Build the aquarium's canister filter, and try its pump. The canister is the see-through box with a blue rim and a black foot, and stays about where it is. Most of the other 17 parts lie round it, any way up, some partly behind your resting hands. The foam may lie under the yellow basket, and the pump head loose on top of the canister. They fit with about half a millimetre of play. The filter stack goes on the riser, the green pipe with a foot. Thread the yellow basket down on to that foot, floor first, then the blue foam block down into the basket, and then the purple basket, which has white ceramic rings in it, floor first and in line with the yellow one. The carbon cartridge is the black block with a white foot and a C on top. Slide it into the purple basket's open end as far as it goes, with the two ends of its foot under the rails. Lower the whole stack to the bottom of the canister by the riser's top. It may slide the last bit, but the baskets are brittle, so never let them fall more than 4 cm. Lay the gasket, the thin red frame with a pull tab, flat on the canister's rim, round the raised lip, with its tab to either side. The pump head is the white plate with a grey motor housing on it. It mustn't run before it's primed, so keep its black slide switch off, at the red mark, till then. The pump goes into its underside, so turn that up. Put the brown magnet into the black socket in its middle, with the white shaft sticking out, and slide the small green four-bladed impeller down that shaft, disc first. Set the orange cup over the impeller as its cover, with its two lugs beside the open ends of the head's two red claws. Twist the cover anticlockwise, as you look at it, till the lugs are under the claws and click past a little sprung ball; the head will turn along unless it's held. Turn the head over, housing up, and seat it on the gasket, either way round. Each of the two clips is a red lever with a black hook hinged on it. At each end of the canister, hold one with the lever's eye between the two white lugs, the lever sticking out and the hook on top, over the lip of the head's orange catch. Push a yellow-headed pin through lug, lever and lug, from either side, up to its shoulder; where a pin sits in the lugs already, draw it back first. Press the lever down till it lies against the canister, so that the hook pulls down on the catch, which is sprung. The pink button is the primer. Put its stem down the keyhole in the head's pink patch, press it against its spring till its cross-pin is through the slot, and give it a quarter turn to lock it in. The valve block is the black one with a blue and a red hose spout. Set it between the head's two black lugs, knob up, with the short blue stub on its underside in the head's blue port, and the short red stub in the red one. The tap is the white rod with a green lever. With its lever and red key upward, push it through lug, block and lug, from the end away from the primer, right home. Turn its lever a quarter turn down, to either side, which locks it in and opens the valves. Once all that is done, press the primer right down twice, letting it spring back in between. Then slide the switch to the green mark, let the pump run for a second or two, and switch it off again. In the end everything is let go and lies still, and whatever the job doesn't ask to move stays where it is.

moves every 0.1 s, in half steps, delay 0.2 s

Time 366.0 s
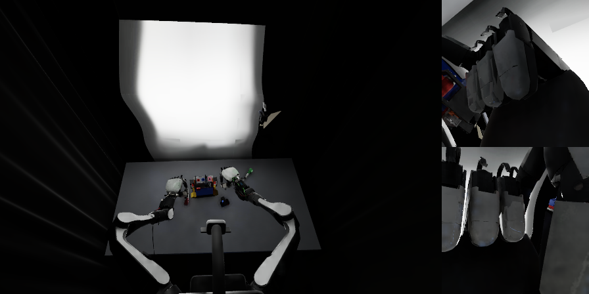C552 R509784404429570498523520405000 L454784392585542532479472594002

L457496497487498523525
L450512490481500525515
L452518484477502527509
L451518478475506526506
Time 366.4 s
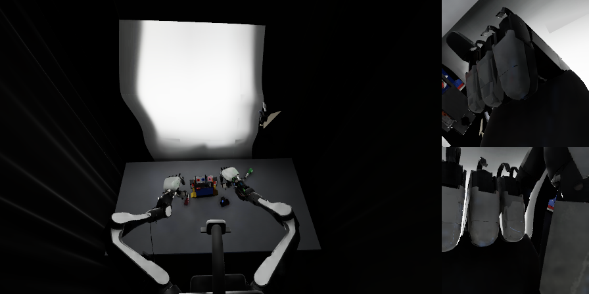C552 R509784404429570498523520405000 L449783392579553529482475595035

L453516477473506525505
L451514473475510526505
L456508469475512523500
L457506465475516523500
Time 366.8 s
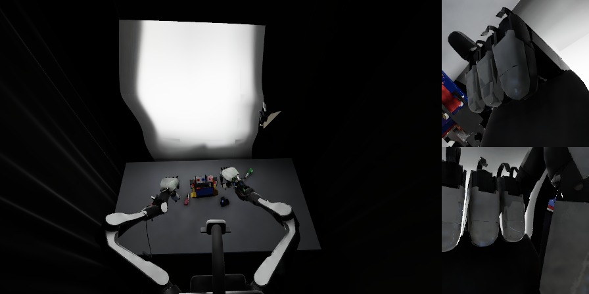C552 R509784404429570498523520405000 L439787387567573515490489599039

L461502463477516520500
L465496461478520519500
L467492460477522517500
L470486460479526514500
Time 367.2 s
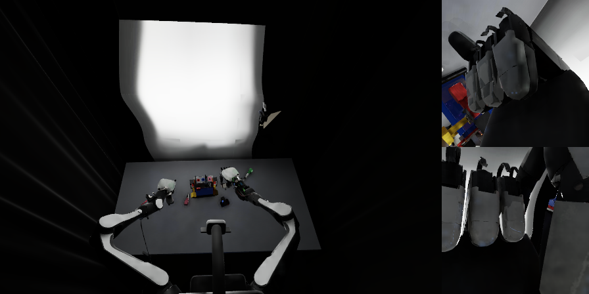C552 R509784404429570498523520405000 L430789379552585492504507600040

L476482459480528510500
L476478462484532511500
L484474465487532508500
L487474468490536507500
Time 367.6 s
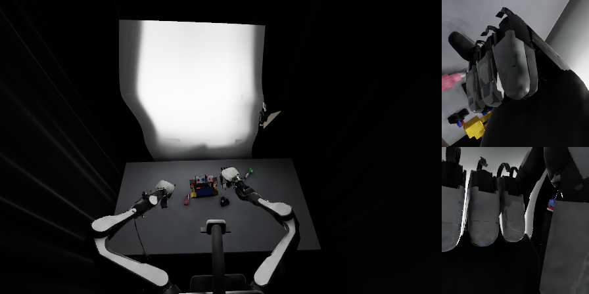C552 R509784404429570498523520405000 L426787372541587474520520596040

L487472470494538505500
L491476478496538502500
L499480482495532494500
L503494490495534496500
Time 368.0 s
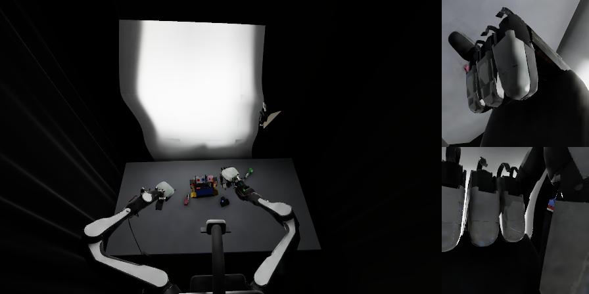C552 R509784404429570498523520405000 L423782366524588458546528584040

L504506495497536498500
L505516504500538500500
L516522505498538496500
L523524510500538493500
